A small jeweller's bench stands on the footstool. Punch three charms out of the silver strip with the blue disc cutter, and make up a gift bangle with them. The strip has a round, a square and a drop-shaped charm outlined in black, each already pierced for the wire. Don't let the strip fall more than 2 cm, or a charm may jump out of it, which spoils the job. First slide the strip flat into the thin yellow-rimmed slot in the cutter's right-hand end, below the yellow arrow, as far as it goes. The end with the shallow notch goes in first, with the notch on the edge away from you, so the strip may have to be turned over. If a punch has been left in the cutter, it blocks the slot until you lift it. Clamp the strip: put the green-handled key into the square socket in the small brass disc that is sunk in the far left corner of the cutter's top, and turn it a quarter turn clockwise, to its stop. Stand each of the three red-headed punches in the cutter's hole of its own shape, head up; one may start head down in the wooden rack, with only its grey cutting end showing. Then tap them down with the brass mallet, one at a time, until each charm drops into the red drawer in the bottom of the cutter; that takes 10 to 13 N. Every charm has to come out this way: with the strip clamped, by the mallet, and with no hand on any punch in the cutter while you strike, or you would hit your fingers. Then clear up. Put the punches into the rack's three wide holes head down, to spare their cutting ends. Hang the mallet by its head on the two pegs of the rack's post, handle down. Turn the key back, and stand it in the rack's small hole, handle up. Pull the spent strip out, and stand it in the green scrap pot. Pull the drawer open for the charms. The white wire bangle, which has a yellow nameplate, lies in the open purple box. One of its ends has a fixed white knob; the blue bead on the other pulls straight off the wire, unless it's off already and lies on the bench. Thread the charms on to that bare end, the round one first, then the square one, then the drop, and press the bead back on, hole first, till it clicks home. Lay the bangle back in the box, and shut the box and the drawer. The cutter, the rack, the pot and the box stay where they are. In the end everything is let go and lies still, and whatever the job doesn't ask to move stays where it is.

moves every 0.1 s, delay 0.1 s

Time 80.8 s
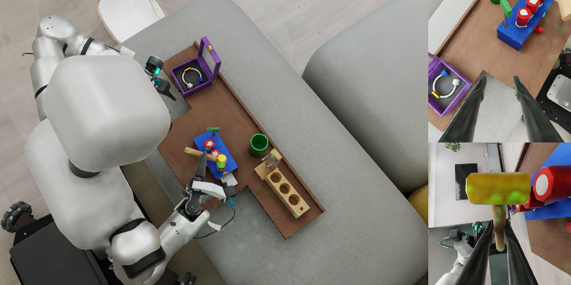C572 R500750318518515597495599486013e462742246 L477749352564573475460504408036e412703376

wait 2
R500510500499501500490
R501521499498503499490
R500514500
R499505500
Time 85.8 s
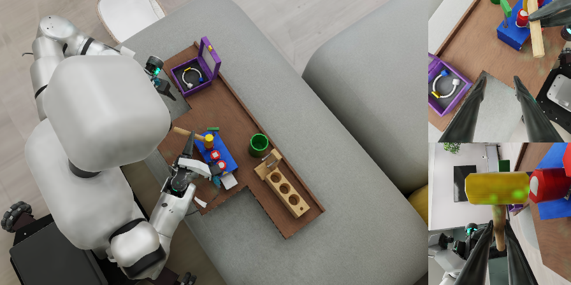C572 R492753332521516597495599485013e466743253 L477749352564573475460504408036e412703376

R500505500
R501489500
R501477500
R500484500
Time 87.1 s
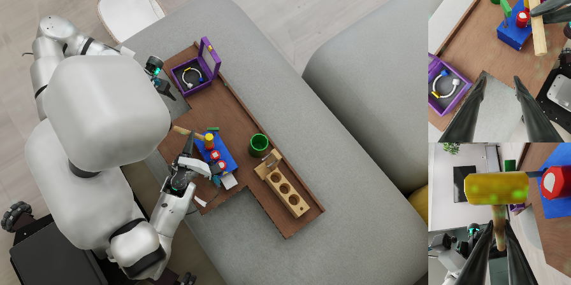C572 R492749332521516596494599484013e467743252 L477749352564573475460504408036e412703376

R511482492493503488490
R520485486487505479490
R523487484486505476490
R523488483486505476490
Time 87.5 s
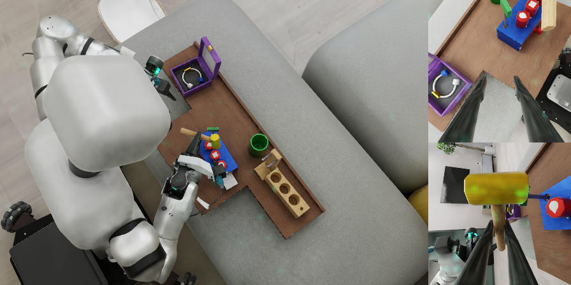C572 R498742328531524592513595471013e471743250 L477749352564573475460504408036e412703376

R523491483485506477490
R523493484485506476490
R523498484485505476490
R523502483485505476490
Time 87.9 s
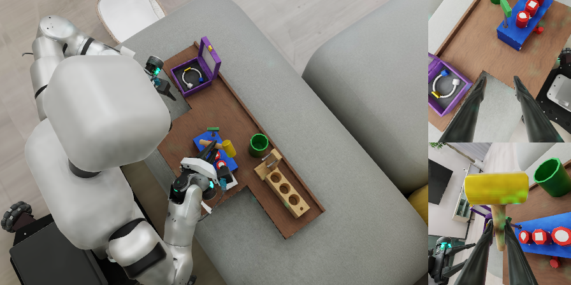C572 R509739321549530582541575448013e480741245 L477749352564573475460504408036e412703376

R524507482485506477490
R525512482485506477490
R524516483484506477490e498498493
R523518483484506477490e493501496
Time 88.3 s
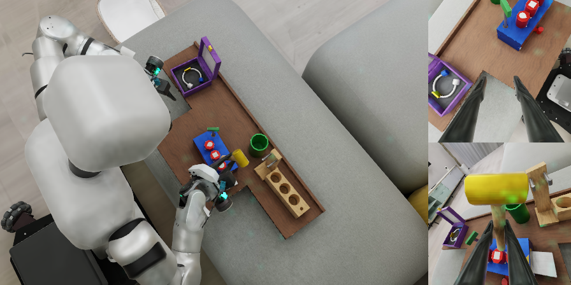C572 R519742313566526571558543430013e484738241 L477749352564573475460504408036e412703376

R523521482485506478490
R524520482485506477490
R521514492489504485490
R518507502494502492490e496506513
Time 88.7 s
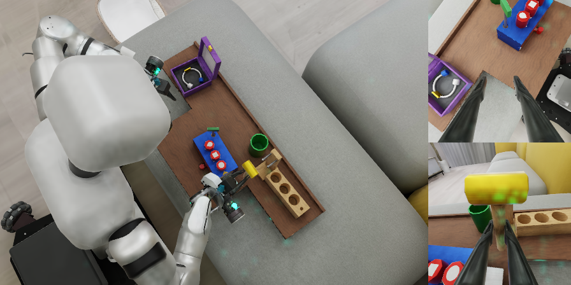C572 R529750306579516559559507420013e483738240 L477749352564573475460504408036e412703376

R513502505498501496490e492507514
R508503503
R504501502
R502500501
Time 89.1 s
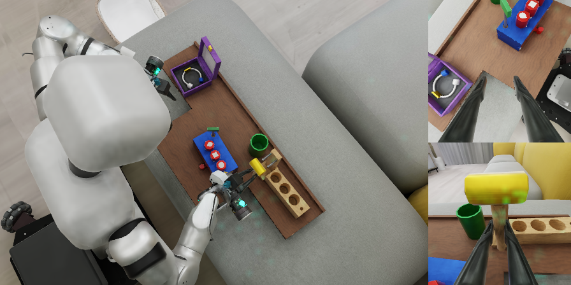C572 R534751308580514558558502419013e483740244 L477749352564573475460504408036e412703376

hold
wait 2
R504501503500499501490
R508501506500498502490
R512500508
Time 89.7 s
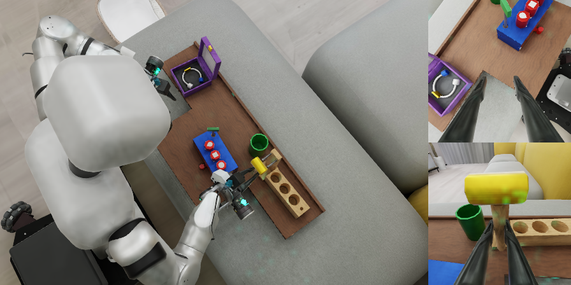C572 R535752309579515559559502419013e484740245 L477749352564573475460504408036e412703376

R514499510
R513500510
R511501509e502502514
R507503505e498502510
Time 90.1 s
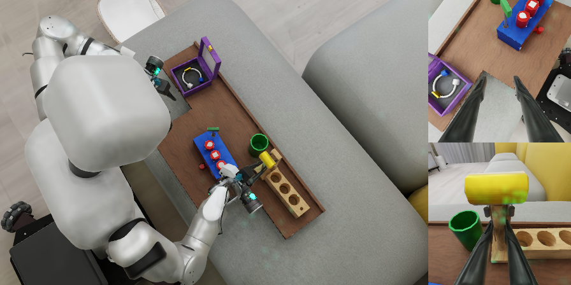C572 R540752313579516559560503420013e487739250 L477749352564573475460504408036e412703376

R503504502
R502503501
R501502501
R501502500
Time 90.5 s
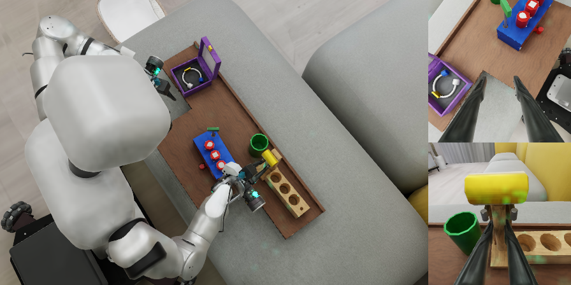C572 R541754314579516559560503420013e486740252 L477749352564573475460504408036e412703376

hold
hold
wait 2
R500500500500499501514 L510499489501504502500
R500500500500499501512 L519498478502507504500
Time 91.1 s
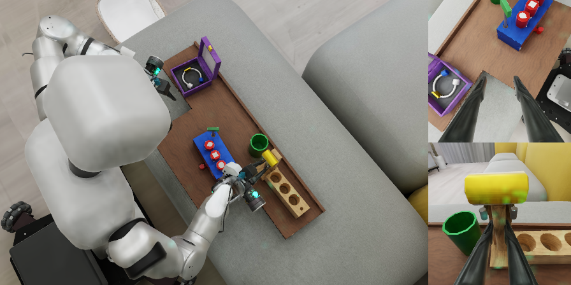C572 R542754314579516559560503420014e486740253 L478749351563573475459504409036e414705376

R500499500500500500508 L530496467502510504500
L536497461503512505500
R492500494 L538500458503512506500
R484500488 L537503458503512506500
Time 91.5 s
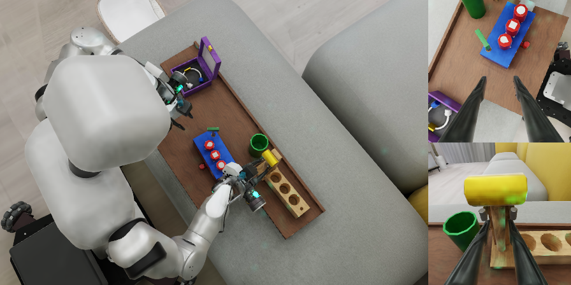C572 R541753314579516560560503420023e486740251 L490749337552580470446503416036e430713373

R477502483498498501500 L536507458503513506500
R473501481497497501500 L535511458503513507500
R472500483491488504500 L527512467502509505500
R473498487486478507500 L520511475502507503500
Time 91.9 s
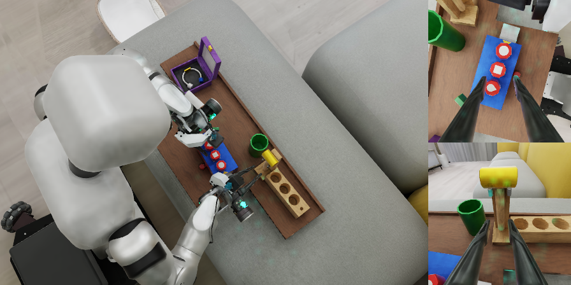C572 R532753307575519563564501423023e482739242 L505753320538585465432501427036e452718362

R477495489485476507500 L511511486501504502500
R479494490485476507500e510481475 L505510494
R479494490485476507500e511480479 L501507499
R479494489485477507500 L500503499
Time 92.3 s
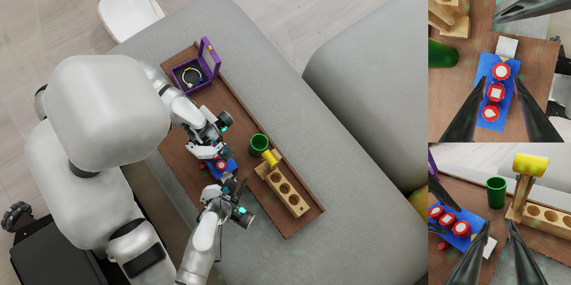C572 R521751302545542579588496452023e486731229 L510757315535587464429500430036e458719356

R480494490486478506500
R482494491487479506500
R487495493490484505500
R492496495494489502500
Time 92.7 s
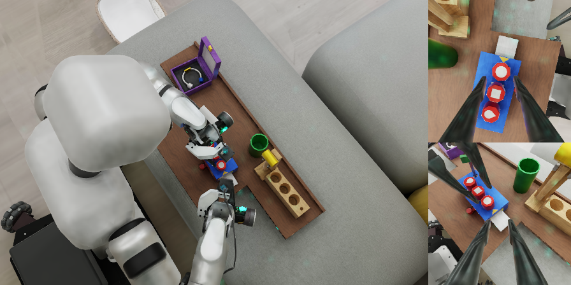C572 R513749298514561578599499483023e492723224 L510757315535587464429500430036e458719356

R495498497497494501500
hold
hold
hold
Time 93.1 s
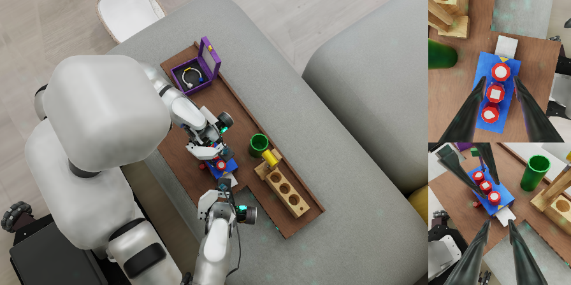C572 R511748297508564576600500490023e494721223 L510757315535587464429500430036e458719355

L501507499
L502514497500499500500
L502514497
L502512498
L502509498
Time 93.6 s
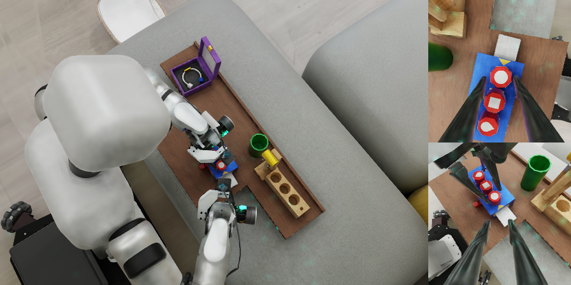C572 R511748297507564576600500490023e494721223 L511762314535587464429500429036e458721353

L501506498
L500502499
hold
L500500500500499500464
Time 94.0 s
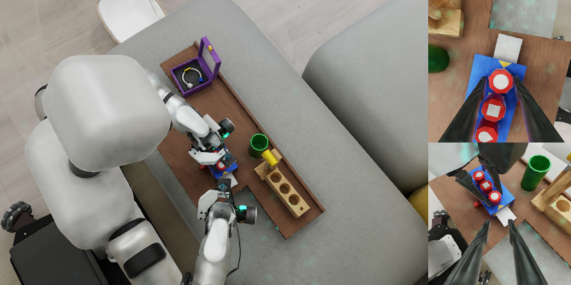C572 R511748297507564576600500490023e494721223 L511764313535587464429500429036e459722352

L500500500500499500464
L500500500500500500476
L500500500500500500476
L500500500500500501476
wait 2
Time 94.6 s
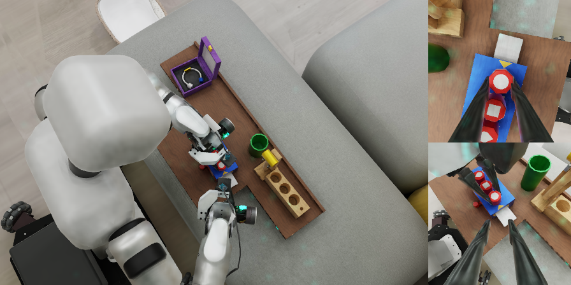C572 R511748297507564576600500490023e494721223 L511764313535587465430500429026e459722352

hold
hold
R499500501502502508517 L500495500
R498500502504504517517 L500490500
R499500503506505523509 L500484500
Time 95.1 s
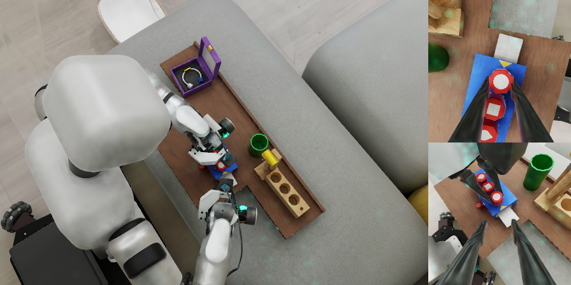C572 R511748298503563578599509489035e494721224 L511763313534587465430499429026e459721352

R499499504507505526500 L501481500
R499499504507506527500 L499478501498502492490
R499500504507506527500 L498475502497503484490
R499500503507506527500 L496482504496503478490
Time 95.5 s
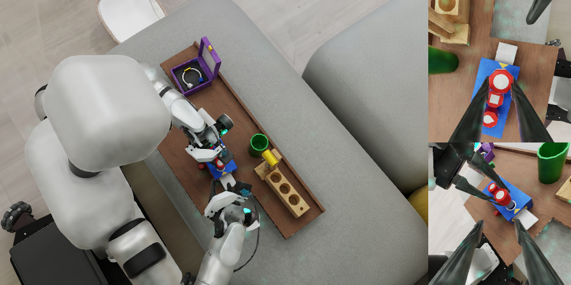C572 R510747299486552584586549485040e493723225 L510755313540583462428504431026e457720356

R499499503508506527500 L494489503495505474490
R499500504508506527500 L491493504495505474490
R499500504507506527500 L491493504495505473490
R498500503507505528500 L491493503495505473490
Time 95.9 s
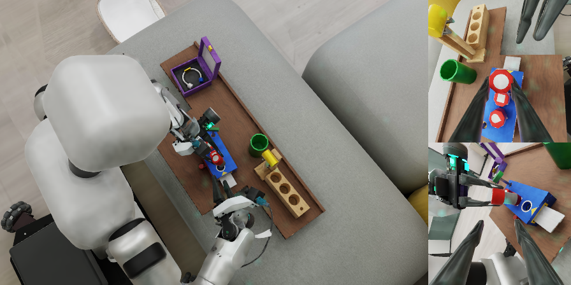C572 R509746301475533591557581486040e492726228 L508749314567558453429528435026e447722363

R498500503507505528500 L491493503495505474490
R498501504506506528500 L491492503495506474490
R498501504506506528500 L491492504495506474490
R498501503507505528500 L492494504496504476490
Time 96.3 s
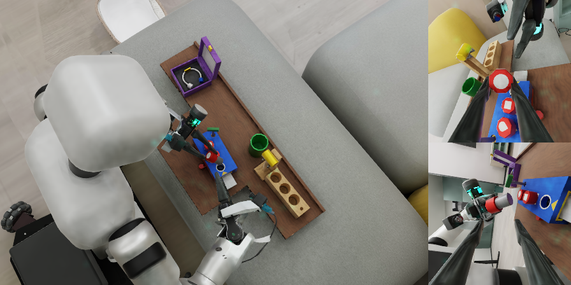C572 R509745303473511596518598494040e490730230 L504744315579522442440551438026e439725365

R498501503507505528500 L493495504496504478490
R498501505506505526500 L495496503497503483490
R498501507506505524500 L497498502498502488490
R497501510503503514500e486512513 L498498501499501494490
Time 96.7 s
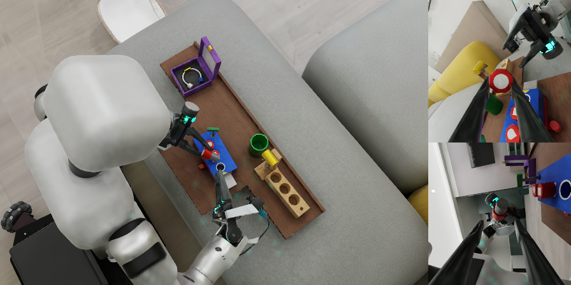C572 R508744304480491598478597505040e486734233 L501742316578494437454564438026e436727364

R496501512500500504500e489511514
R499499506
hold
hold
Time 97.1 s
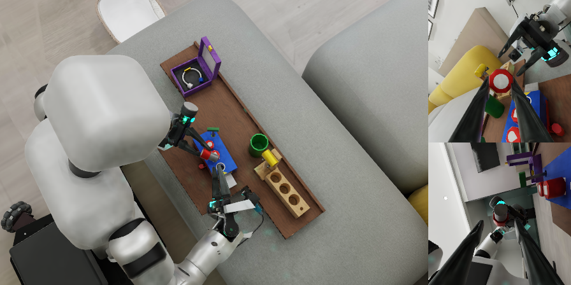C572 R507744308482488598470595507040e483737237 L501742316577492437456565438026e436727364

hold
R498500507
R496498513499501499500
R495498514
R496498513
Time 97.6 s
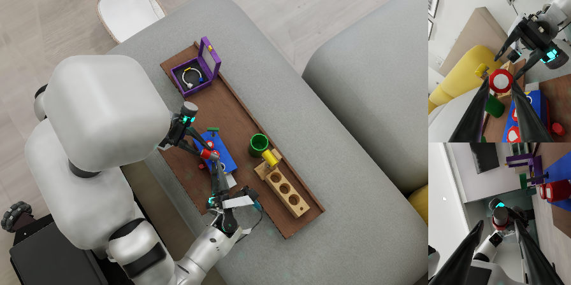C572 R507744311483489598471596506040e483738239 L501742316577492437456565438026e436727364

R497499510e495505510
R498500507e494505509
R500500503
hold
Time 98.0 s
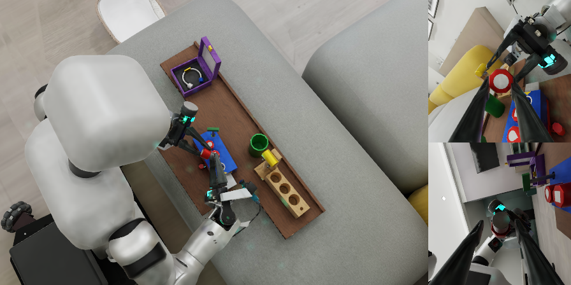C572 R505743315483488598471596506040e481739242 L501742316577492437456565438026e436727364

R500500500500501501460
R500501500500500501460
R499500500500500500475
R499500501500500500481
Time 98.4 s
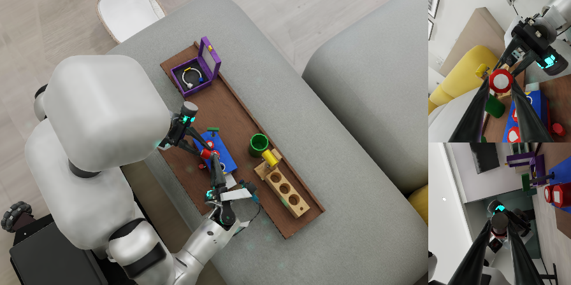C572 R506744315483489598471595506019e481739242 L501741316577492437456565438026e436727364

R500500501500500500481
R500500500500500500481
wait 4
L500501500500500500514
L500500500500500500513
L500500500500500500510
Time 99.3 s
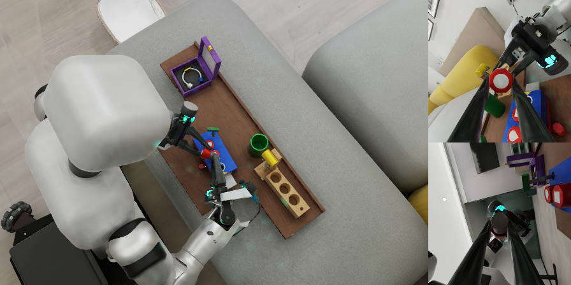C572 R506744315483489598471595506019e481739242 L501741316577492437456565438032e435727364

hold
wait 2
L493501505
L486502511
R500500497 L487505514503499508500
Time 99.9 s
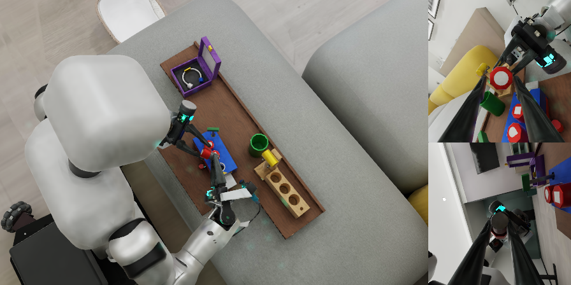C572 R506744315483489598471595506019e481739242 L499742317577491437456565438037e434726365

R501501494 L490507513506499516500
R508500489497499494490 L499507507509499521500
R514499484494499488490 L506508502511498525500
R522496478491498481490 L508506501511499524500
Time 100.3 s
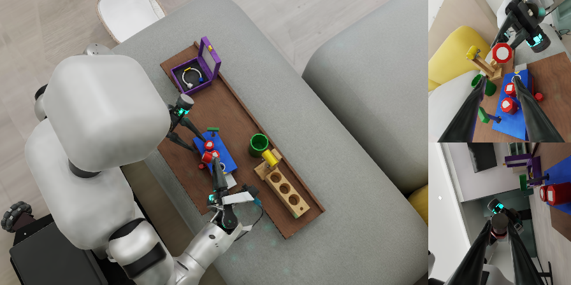C572 R507744311482493598476597503019e483738240 L497745321577519439441557443037e432722369

R528495474489497476490 L508505501511499524500
R531494473488497474490 L509504499511499524500
R530496472488497474490 L509504499510499523500
R530497475488497474490 L509505501510499523500
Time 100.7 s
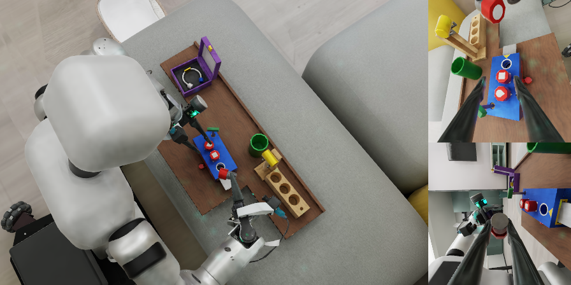C572 R518742300478516596512598486019e491731233 L500749322563557447423538450037e439717369

R529497479488498475490 L509505501511499524500
R527499486488497475490 L510504500511498524500
R525501491488497475490 L509504500511498524500
R523503499488497475490 L508507499510499522500
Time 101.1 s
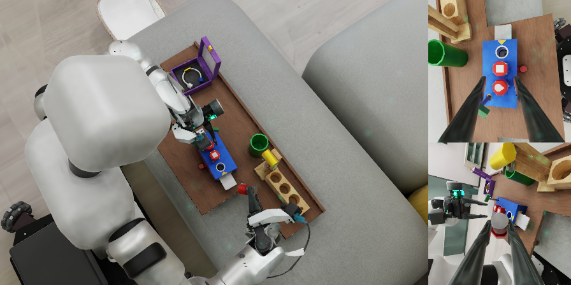C572 R530742293485541590549582471019e498724231 L503752322536584460414514451037e451714365

R522505505488497475490 L508509499509500520500e525498477
R520507511488497475490 L505511498505500511500e514503484
R518508515489497475490 L503510496
R517509519489496475490 L500507499
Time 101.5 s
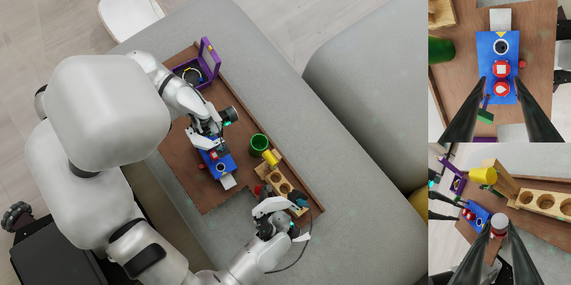C572 R539745295501561579577551460019e502723235 L506756322517594469413500451037e460713358

R516510521488496475490 L500502499
R516509522489496476490
R516510521489497477490
R510512514493498485490
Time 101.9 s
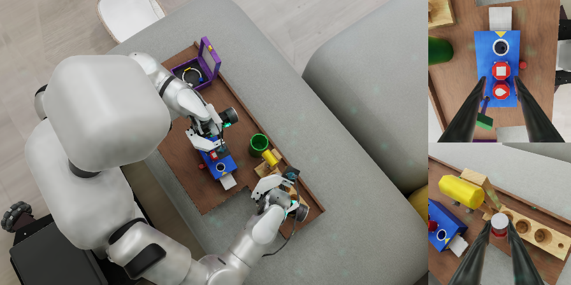C572 R546750304522570568591511460019e506724242 L506757322516594470413499451037e460713358

R504514506498499494490
R502511501
R500505500
R500503500
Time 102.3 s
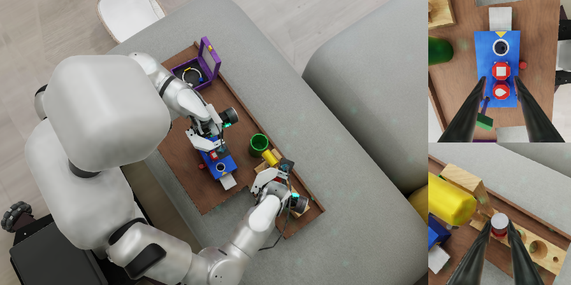C572 R548754306528570565592500461019e506725246 L506757322516594469413499451037e460713358

R500503500
hold
hold
hold
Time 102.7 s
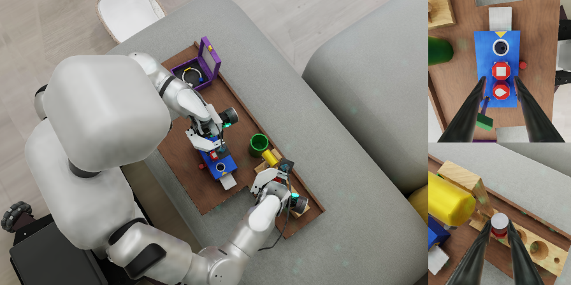C572 R548755306528570565592500461019e506725246 L506757322516594469413499451037e460713358

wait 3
R499501500
R498501501500499500490
R497501502501498501490
R497501502501497501490
R500503502
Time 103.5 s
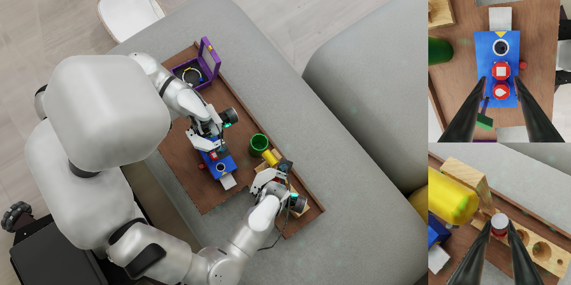C572 R547756307526570566593501463019e506725246 L506757322516594469413499451037e460713358

R501504503
R502504504
R502504504
R501503501504500498490
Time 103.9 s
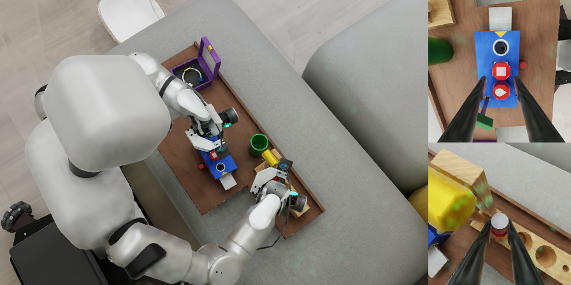C572 R547758308525570566593501463019e506726248 L506757322516594469413499451037e460713358

R499502499508500496490
R498503497506500497490
R499501498504500498490
hold
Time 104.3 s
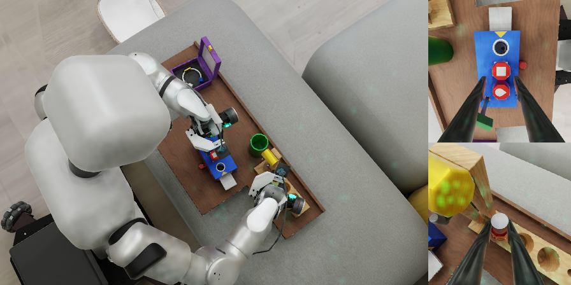C572 R547759308528563572593500463019e504727247 L506757322516594469413499451037e460713358

hold
hold
hold
R499502498506500498490 L500507499
R498505497512501495490 L500515498500501500500
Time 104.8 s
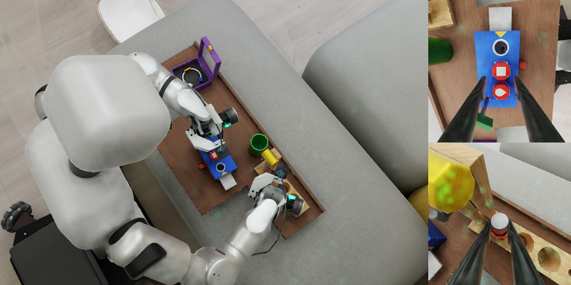C572 R547759308529561574593500464019e504727246 L506758322517594470413500451037e460714357

R498511496509501496490 L500516498
R499515497505500498490 L501513498499501501500
R500513499 L500509498
R499510499501501500490 L500506499
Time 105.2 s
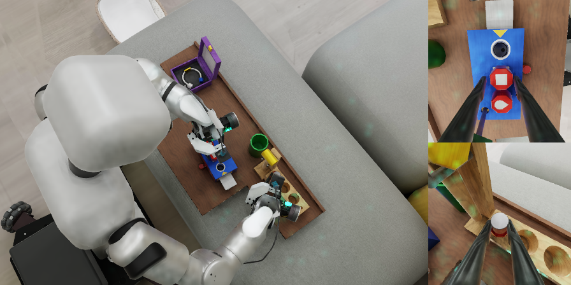C572 R547763307532550581593500463019e501730245 L506764321516594469412499453037e460716355

R499505500501501500514 L500503500
R500502500500500500511
R500501500500500500508
hold
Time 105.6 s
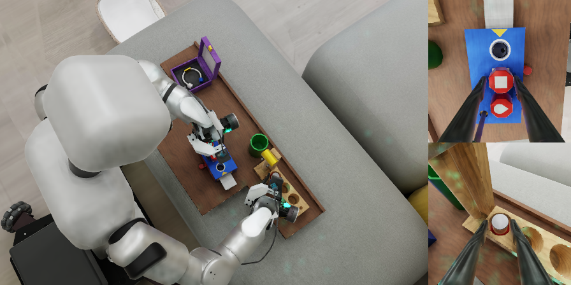C572 R546765306532549581593500463029e501730246 L506765321515594469412499453037e460717355

hold
hold
R498491495 L500500500500500500463
R496482490 L500500500500500500463
